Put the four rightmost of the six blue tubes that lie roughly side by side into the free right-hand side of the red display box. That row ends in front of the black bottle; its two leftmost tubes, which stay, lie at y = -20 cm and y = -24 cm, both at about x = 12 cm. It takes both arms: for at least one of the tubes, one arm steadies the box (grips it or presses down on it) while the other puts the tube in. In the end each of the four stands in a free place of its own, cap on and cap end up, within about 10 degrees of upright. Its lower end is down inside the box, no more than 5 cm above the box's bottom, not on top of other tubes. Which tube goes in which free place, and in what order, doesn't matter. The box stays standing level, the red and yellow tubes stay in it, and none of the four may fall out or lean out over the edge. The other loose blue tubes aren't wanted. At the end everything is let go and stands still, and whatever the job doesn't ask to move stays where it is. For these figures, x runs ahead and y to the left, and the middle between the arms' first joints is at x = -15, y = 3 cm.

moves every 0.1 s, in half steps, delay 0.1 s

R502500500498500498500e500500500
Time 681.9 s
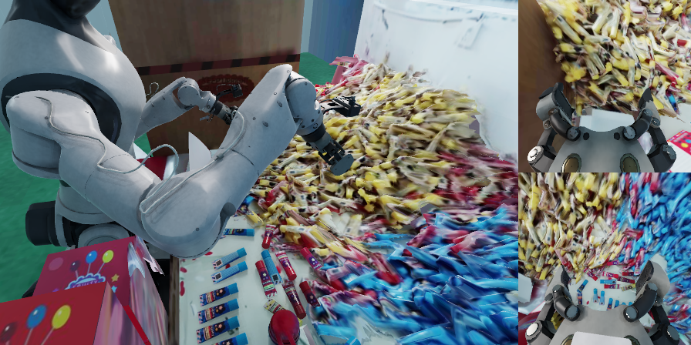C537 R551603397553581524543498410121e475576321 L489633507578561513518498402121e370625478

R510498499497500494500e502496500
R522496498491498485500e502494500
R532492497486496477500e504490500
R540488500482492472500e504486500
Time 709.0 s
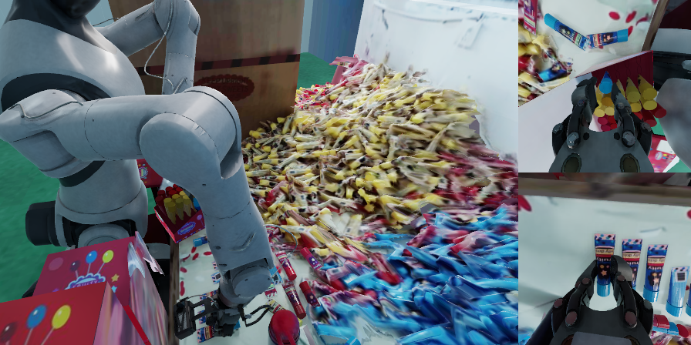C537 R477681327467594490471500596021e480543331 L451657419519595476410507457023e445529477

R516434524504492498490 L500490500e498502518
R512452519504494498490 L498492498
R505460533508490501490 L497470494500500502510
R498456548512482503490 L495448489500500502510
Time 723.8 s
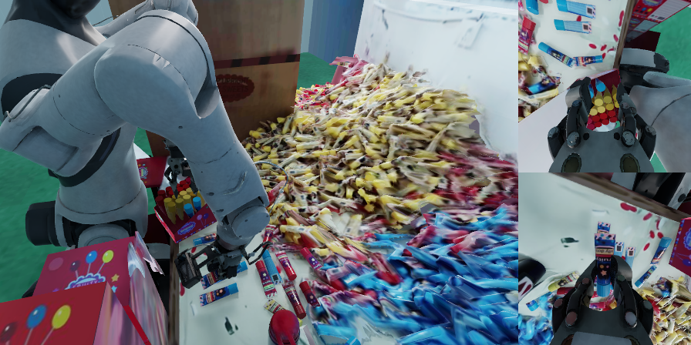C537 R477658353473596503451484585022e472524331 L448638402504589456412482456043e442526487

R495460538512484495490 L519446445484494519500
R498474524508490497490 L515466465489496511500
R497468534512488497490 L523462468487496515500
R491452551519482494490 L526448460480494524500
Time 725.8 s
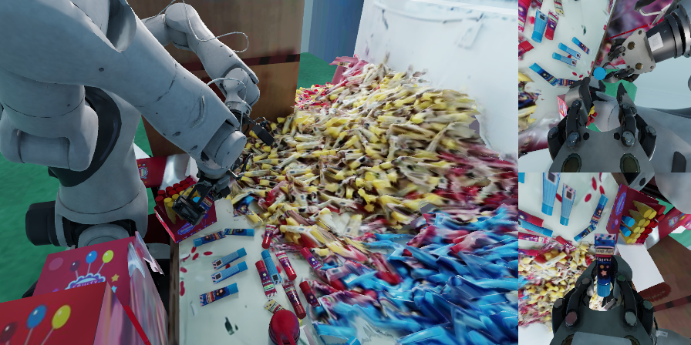C537 R471626390484592536420467549021e453508323 L478611401480558421453424456043e441541503

R495490512 L513496511498496504500
R497492508504498498490 L511496509498496504500
R497494506 L507498507
L504500504
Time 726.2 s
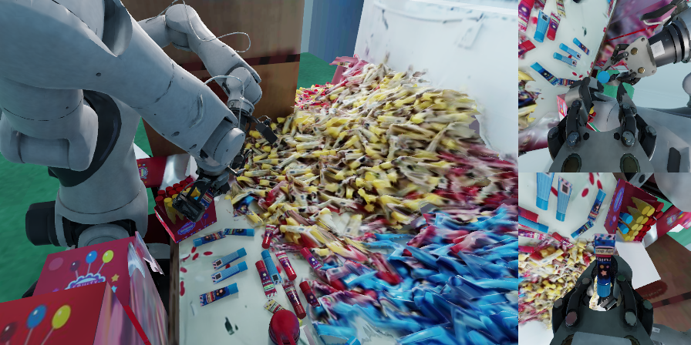C537 R471624392485591539419466547021e453508322 L480610403481556420456422456043e441542504

hold
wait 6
L499506490500502502500
L498512480499504506500
L492516473499506506500
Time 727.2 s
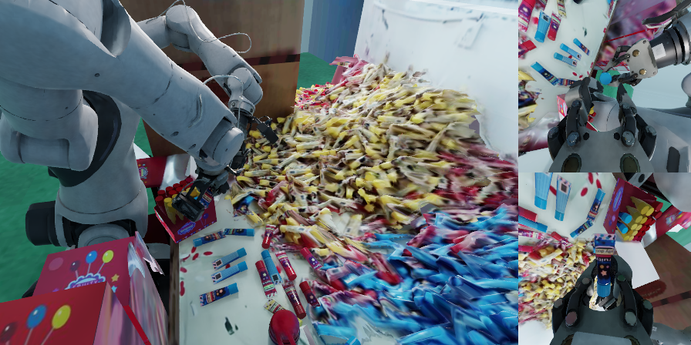C537 R471624392485591539419466547021e453508321 L481611402479556420457421456043e442543503

L492516473
L492516475
L494516477
L495510488500500500468
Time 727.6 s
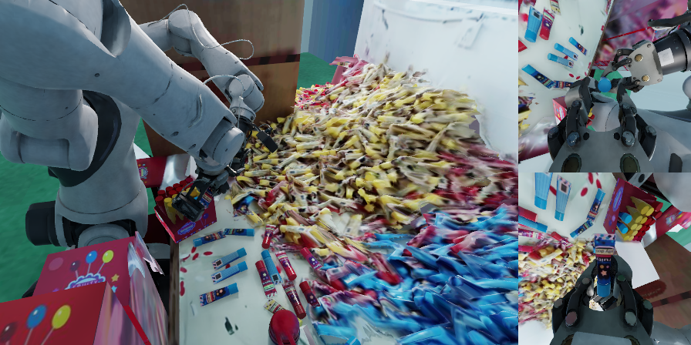C537 R471624392485591539419466547021e453508321 L479614397477555420457420458043e444545499

L499506494500500500468
L498504498500500500478
L498504498500502500490
L498502498502502500490
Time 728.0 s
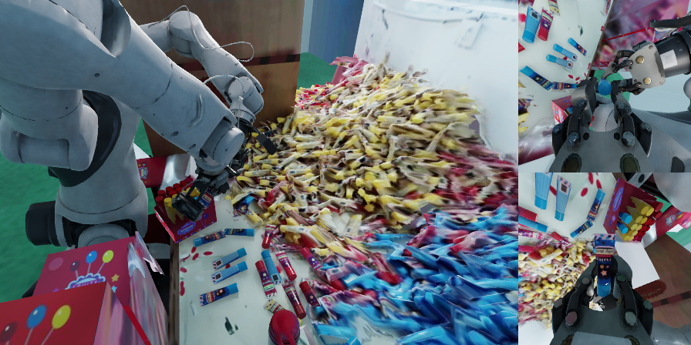C537 R471624392485591539419466547021e453508321 L479614397477554419457420458022e444546499

L498504500502500500490
R500500500500500500517
R500500500500500500517
R500500500500500500513
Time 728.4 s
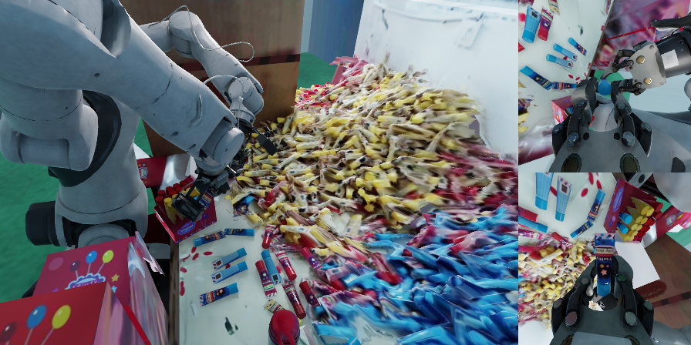C537 R471624392485591538419466547034e453508321 L479615397477555420457420458022e444546499

hold
hold
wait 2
R500484480
R498466458498500502500
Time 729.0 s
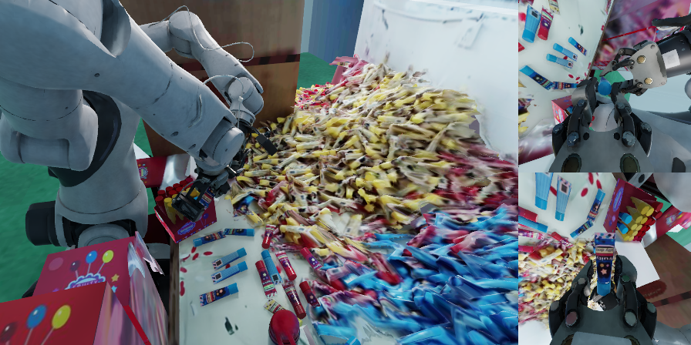C537 R470623391484591538419466547037e451508320 L479615397477555420457420458022e444546498

R512480439491504507500 L489504491503502494490
R526500434485508511500 L478510482507506489490
R535512429483510514500 L470510477507508489490
R522510456489506509500 L481506484505504492490
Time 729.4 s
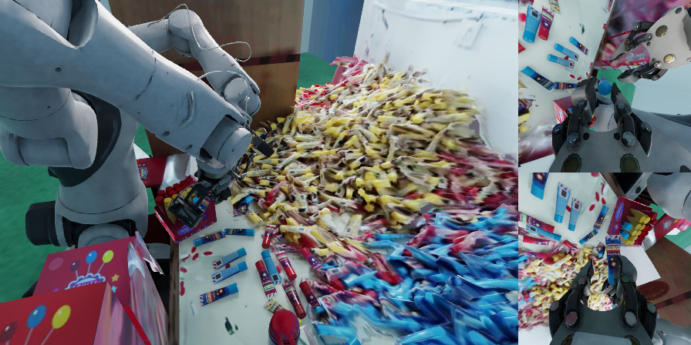C537 R473621378478592531423464552037e448507319 L476617394478559422452424456022e444544497

R518522457485506511500 L472512481509506487490
R517532447480508516500 L456520474514510479490
R519532449481508514500 L450516471512512481490
R514544455479512510500 L451518482512512479490
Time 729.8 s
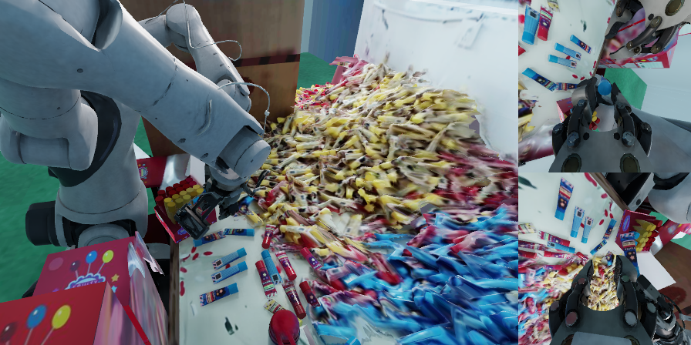C537 R477626370471593523429463560037e453508322 L469620390481567428441434454022e444539495

R510556457477518508500 L449520487516512473490
R505544468484514505500 L455514490512512483490
R503548470482516502500 L456512500510514483490
R505560468478522502500 L459518510512514475490
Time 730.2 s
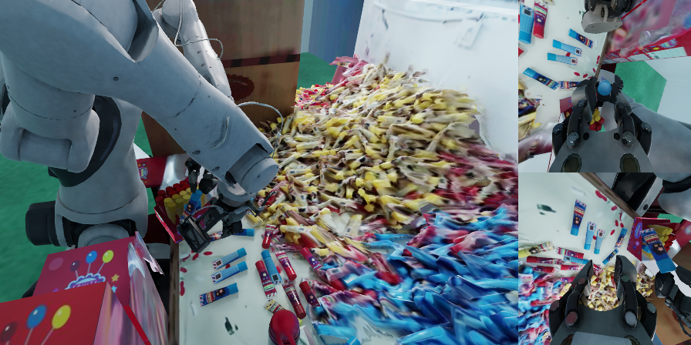C537 R479635363471595514437470572037e460512326 L461624389488576436429448453022e444533491

R498550474482516504500 L457512506510512481490
R498552478482516502500 L460510516508514483490
R502562476478520502500 L461514529508518477490
R496552480482516502500 L465512527508514483490
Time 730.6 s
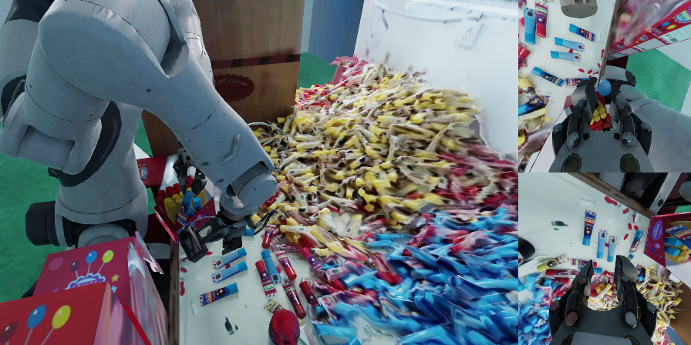C537 R479646358471596505449480584037e466516331 L452627392493581442417463458022e442528491

R496554482484516503500 L469510535508514483490
R498560482482518502500 L470508545506516478490
R496556482482516502500 L468508543506514480490
R497544486486512503500 L476506538505510486490
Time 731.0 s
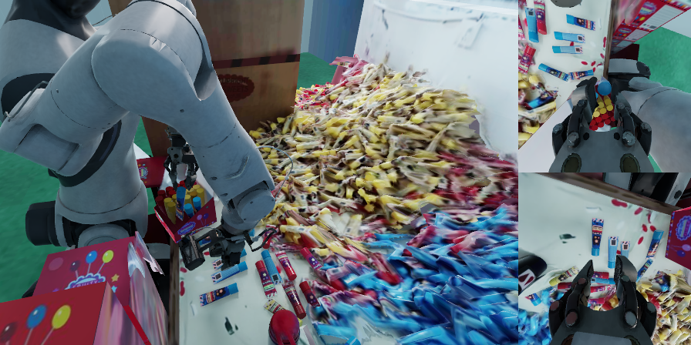C537 R478657355470595497460490591037e473523335 L446629399499584446409477466022e439523492

R499536488488510501500 L483504533505508488490
R499530490490508501500 L489502529503506490490
R497524494494506501500 L490502523503506492490
R501518494494504501500 L492502519503504494490
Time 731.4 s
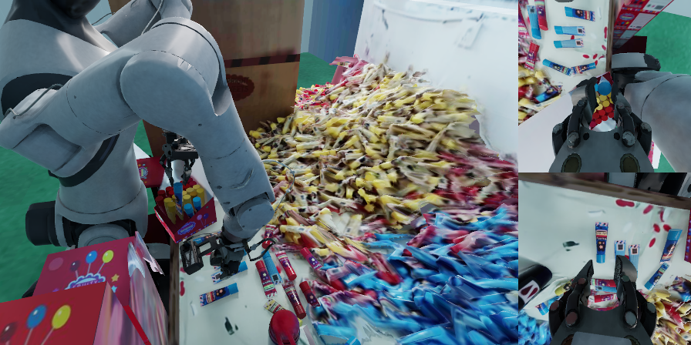C537 R478663353469595493465495594037e477528337 L443630405502586449406484471022e437520494

R501516494494504499500 L495500514501504494490
R501514494494504499500 L497500514
R499514494 L495500514500502496490
R500514496496504502500 L495500514502502496490
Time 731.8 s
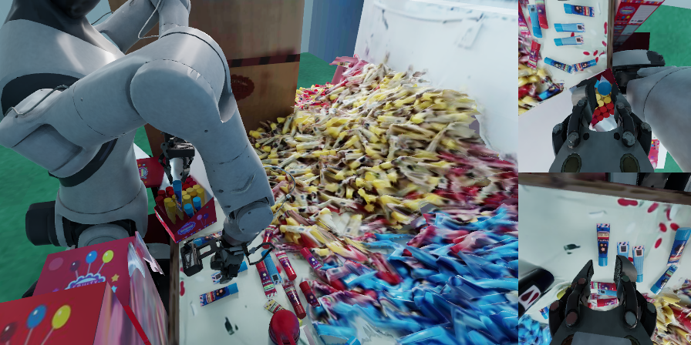C537 R478665352468594491468498595037e478531338 L442630408503586449405487473022e436519495

R500512496 L495500510502504496490
R500506496 L501500506
hold
hold
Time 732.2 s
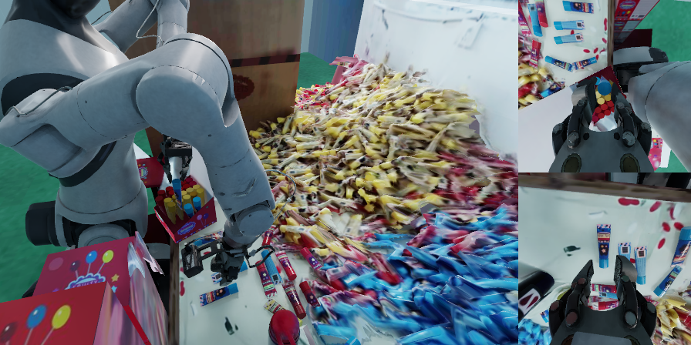C537 R478667352468594491469499595037e479533339 L441631409504587450404489474022e436518495

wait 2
R498510498 L498518498500500496490
R496518498 L494538495503500494490
R492528497 L494556503506502497490
R490534497498502500500 L505562512507502495490
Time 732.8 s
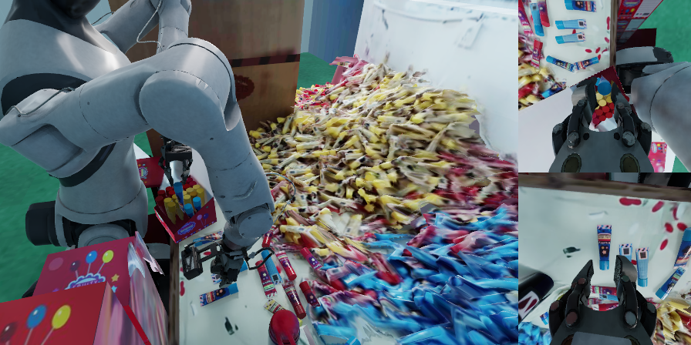C537 R477670352468594490469499595037e480535339 L441636409507587452404493474022e438521492

R488538495 L511556515505500494490
R488540497 L501548514504500498490
R490540497 L486538499504500498490
R490536497 L475532488504500496490
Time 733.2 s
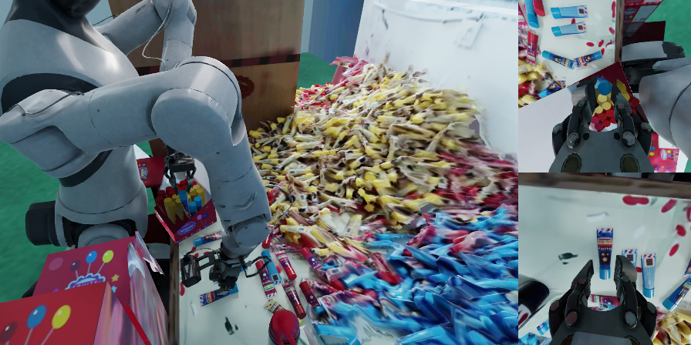C537 R475677351468594489470501595037e482541340 L443646412511588455404498473022e442526488

R492524499 L473520486
R494516501 L483520490
R498514502 L494522495
R498512500 L496522500
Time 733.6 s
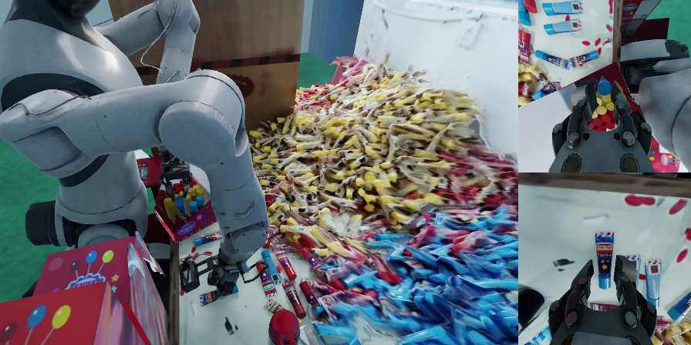C537 R474681350468594489470501595037e483545341 L440650410511589455403499474022e444530485

R498510500 L496518500
R498510502 L498516500
R500510502 L498516500
R498508502 L498516500
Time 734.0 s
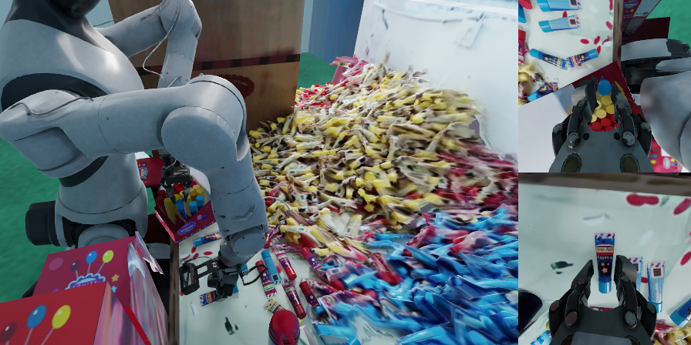C537 R474683350468594489470501595037e483546341 L439653410511589455403499474022e446533484

R500508502 L498516500
R500504502 L498510498
L498504498
hold
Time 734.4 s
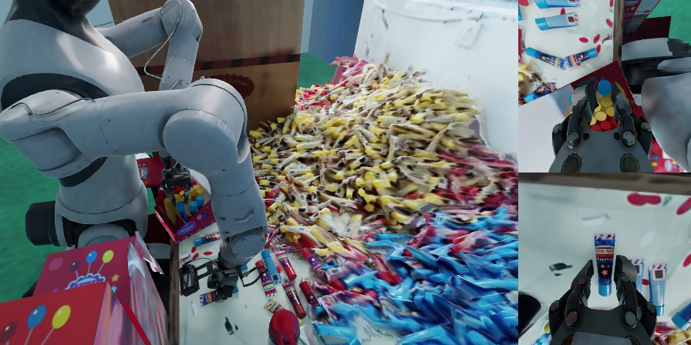C537 R474684350468594489470501595037e484547341 L439655410511589455403499474022e446535483

hold
R500500502502500498476 L500502498502500500514
R500500502500500498476
R498500500500500500484 L500500500500500500496
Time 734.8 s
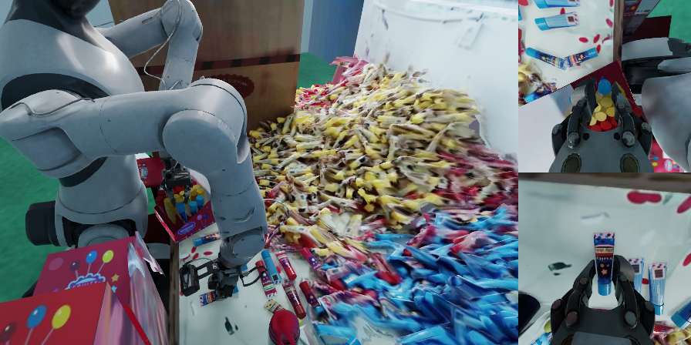C537 R474684350468594490470500595021e483547341 L439655410511589456403499474033e446535483

R500500500500500500492 L498500502500500500490
R500500500500500500492 L500500500500500500492
R500500500500500500492
hold
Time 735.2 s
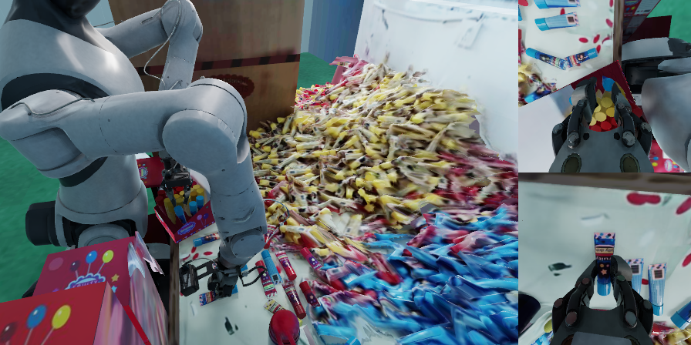C537 R474684350468594490470500595021e483547341 L439655410511589456403499474023e446535483

hold
R506482501
R512462503
R515442507504496500490 L500496500
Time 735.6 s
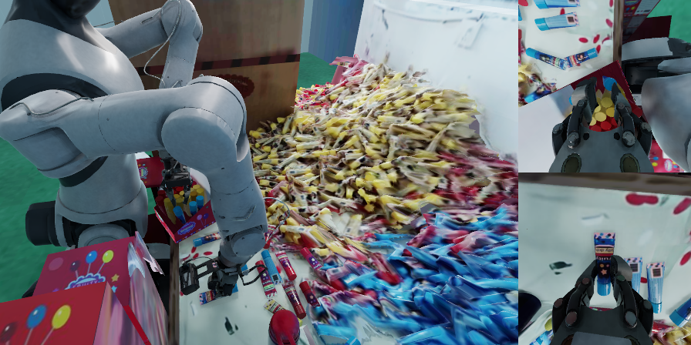C537 R475681351468594490470500595021e483544340 L439655410511589456403499474023e446534483

R513430511508490499490 L500492500
R509450509506492499490 L500492500
R501458512508488499490 L500470498500500500510
R493456513514480499490 L500446496498500502510
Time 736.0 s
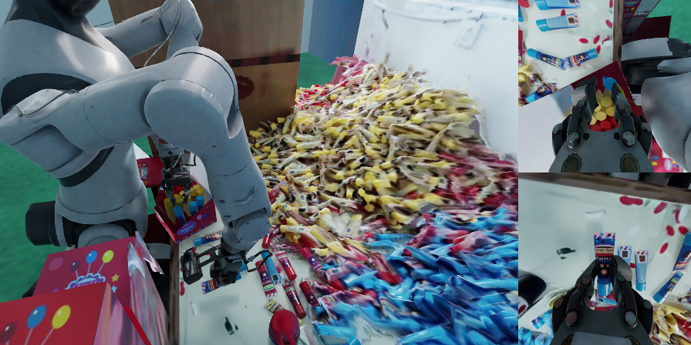C537 R476670353469595492463495593021e479534339 L439653410510589456403498474025e445532485

R493454515516480497490 L514434477491496507519
R493462511512484499490 L523436466485492513514
R493472511510488499490 L529448467485492511508
R493466515512484499490 L534448461483490514500
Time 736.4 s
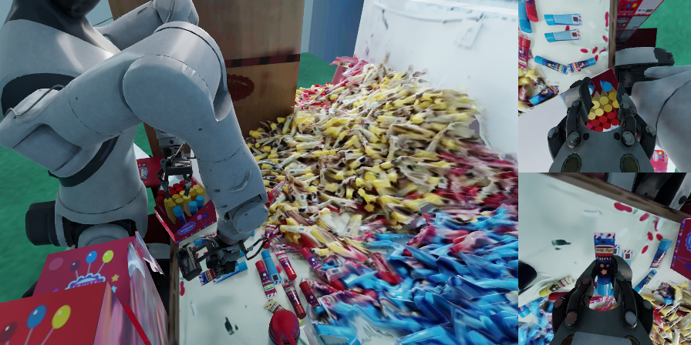C537 R475663356470595498452487587021e476527336 L441641404505586449405489472044e442528490

R490458519516480499490 L537440449478488520500
R492452523516480497490 L545434444476486522500
R492450525516482495490 L543436446476486522500
R491448529521482492490 L547440452476486522500
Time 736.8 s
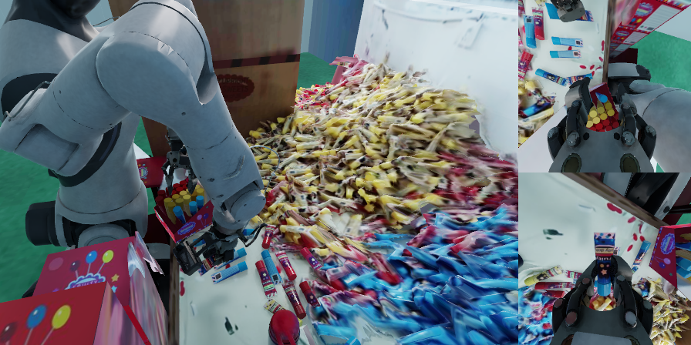C537 R473654361471596504440478577021e471520333 L448629394496577436411469467044e441529495

R493446530521484490490 L548444460476488522500
R493444532521484492490 L551452470476486522500
R495444534521484492490 L554458479476486522500
R495444534521484490490 L557464489480486526500
